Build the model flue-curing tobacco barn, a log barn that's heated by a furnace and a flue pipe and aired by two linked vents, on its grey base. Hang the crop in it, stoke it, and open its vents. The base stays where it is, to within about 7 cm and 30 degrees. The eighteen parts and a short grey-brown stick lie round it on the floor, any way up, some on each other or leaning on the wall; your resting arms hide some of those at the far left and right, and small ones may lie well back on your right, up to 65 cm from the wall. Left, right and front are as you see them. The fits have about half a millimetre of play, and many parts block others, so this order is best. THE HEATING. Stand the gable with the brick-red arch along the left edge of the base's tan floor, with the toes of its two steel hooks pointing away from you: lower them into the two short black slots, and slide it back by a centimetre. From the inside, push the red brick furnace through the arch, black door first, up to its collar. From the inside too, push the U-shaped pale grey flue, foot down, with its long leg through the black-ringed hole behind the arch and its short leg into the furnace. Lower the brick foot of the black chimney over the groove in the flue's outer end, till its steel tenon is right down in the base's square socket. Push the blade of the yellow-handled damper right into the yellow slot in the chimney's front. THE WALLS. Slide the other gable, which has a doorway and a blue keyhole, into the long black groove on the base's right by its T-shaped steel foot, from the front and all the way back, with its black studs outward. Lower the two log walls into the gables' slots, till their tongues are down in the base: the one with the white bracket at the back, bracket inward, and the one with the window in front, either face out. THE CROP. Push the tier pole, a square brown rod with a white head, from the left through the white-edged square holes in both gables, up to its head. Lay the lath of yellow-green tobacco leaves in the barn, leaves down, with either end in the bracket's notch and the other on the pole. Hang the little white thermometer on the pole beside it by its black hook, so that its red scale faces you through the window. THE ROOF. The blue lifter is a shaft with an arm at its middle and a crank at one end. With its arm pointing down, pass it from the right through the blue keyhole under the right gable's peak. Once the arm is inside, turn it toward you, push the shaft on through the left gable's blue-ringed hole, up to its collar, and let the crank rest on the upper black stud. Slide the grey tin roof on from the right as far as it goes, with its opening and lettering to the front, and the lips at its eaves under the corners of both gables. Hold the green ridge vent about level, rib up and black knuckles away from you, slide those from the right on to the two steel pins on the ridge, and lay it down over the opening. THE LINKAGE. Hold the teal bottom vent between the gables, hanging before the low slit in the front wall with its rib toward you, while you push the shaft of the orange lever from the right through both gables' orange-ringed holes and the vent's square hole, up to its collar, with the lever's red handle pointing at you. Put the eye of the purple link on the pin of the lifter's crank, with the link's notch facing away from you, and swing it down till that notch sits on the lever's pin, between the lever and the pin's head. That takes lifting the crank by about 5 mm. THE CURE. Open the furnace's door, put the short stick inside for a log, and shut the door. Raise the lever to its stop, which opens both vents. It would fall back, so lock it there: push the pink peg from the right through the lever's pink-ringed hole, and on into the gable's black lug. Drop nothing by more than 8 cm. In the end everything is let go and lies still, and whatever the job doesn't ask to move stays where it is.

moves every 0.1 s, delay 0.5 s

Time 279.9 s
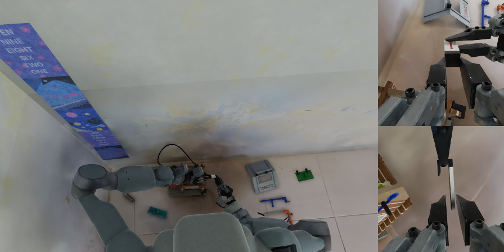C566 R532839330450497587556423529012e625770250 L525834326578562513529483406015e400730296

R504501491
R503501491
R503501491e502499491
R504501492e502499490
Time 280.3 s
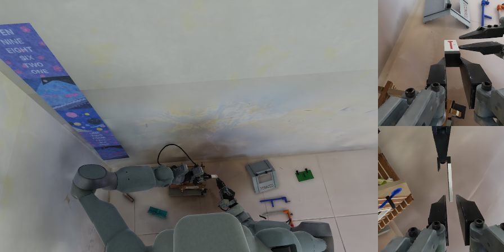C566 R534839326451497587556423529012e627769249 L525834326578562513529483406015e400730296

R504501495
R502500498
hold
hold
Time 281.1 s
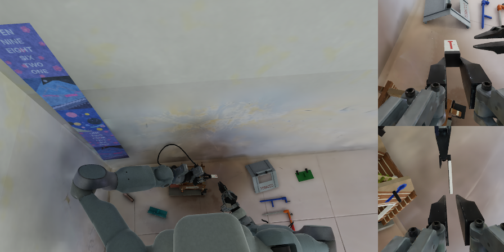C566 R537840321450497587556423530012e628768246 L525834326578562513529483406015e400729296

L490504503508516508490
R496501502494495499500 L490504502508517507490
R491503503488489498500 L490504502508517507490
R490500506486488499500 L490504503508516508490e510490509
R488499505486488499500 L491504502507517508490e510491509
R488499504486487499500 L492503502507517507490
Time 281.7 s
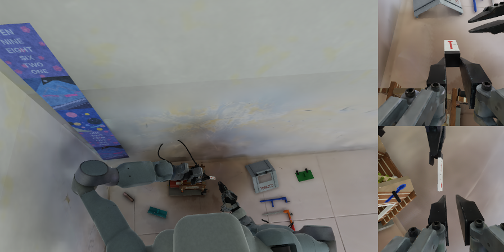C566 R537839321450497587556423530012e629766246 L522836325573568501507494400015e403725300

R489499505486488499500 L492502504508517507490
R489499506486488499500e509481508 L490504502508517507490
R488499505486488499500 L490504502508517507490
R490498509487488499500 L490504501507517508490
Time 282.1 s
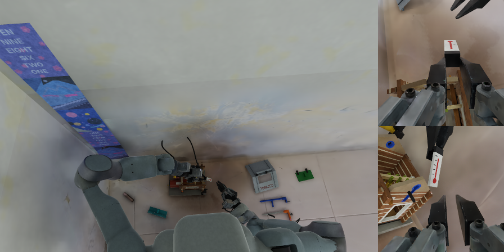C566 R533842322437515576547430553012e635758250 L518839323564576491482504402015e408720304

R489498509487488499500 L491503501507517508490
R490499510487488499500 L491503502508517507490e513491507
R491500509487488499500 L490504501508517507490e512493506
R492501510487488498500 L492503500507517507490
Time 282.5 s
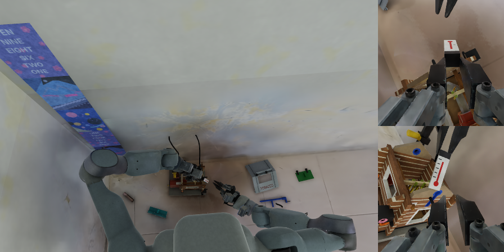C566 R528844322425532558534444575012e639750254 L514840324553583485457512410015e414715308

R491501510487488498500 L492502500507517507490
R492501511487489498500 L490503500507517507490
R492502511487489498500 L490504499507517507490
R492502510487488498500 L491504499507517508490e510499504
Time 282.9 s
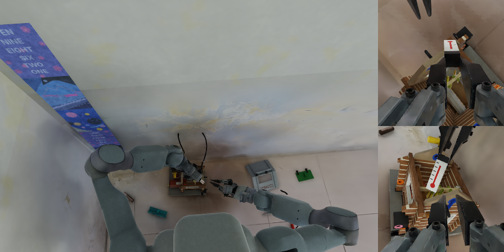C566 R524844323417543535518462591012e639747260 L510842323540590483435515426015e420711311

R492502511486488498500 L491504498507518508490e508502503
R497502510492494499500 L495503497506517506490
R501502508e496506502 L494503496506517506490
R503503500e500503496 L492503499507516507490
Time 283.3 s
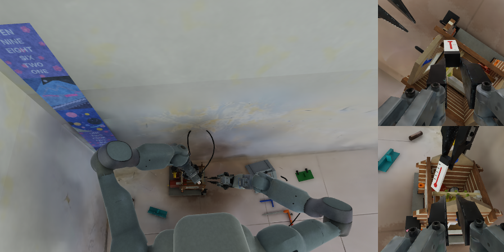C566 R520845324414550509500482598012e635749269 L506844324526595485417514446015e426708314

L492503498506514506490e503505501
L494502498504511505490e495511499
L497502497503510504490
L498502497504512504490
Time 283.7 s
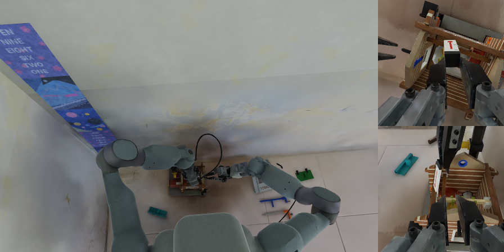C566 R518845327414551494489494599012e630753276 L502846323513599490405509470015e430707315

L495502497504512504490e501507500
L496501499503506503490e495508499
L502501497
L503500498
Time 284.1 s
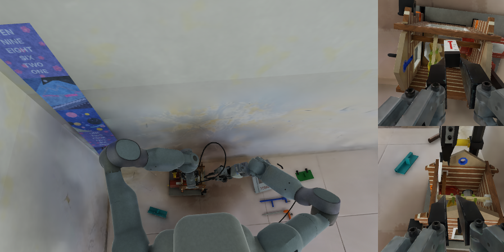C566 R518845327414551494490494599012e630754275 L499847324503600496401503488015e432708316

hold
hold
hold
hold
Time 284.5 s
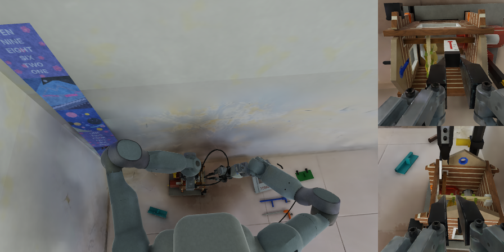C566 R518845327414551494490494599012e629754275 L497848323499600500400499497015e433709316

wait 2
L500505500
L500511500
L499515501e493521498
L498515501e490524497
L500515499
L501514500
L499509501
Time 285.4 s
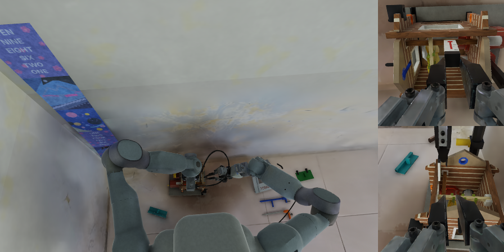C566 R518845327414551494490494599012e629754275 L498849323499600500400499498015e433712316

L498508501e492516496
L498509502e490519495
L500509499
L500505501
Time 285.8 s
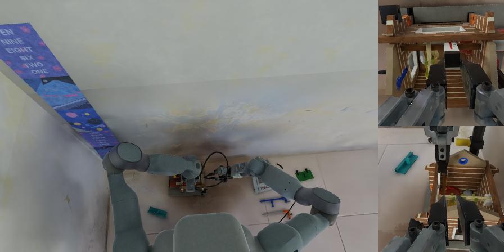C566 R518845327414551494490494599012e629754275 L498855323499600500400499498015e431719315

L500505502
L500506501e495512496
L500508500501500500490e493515495
L499508500
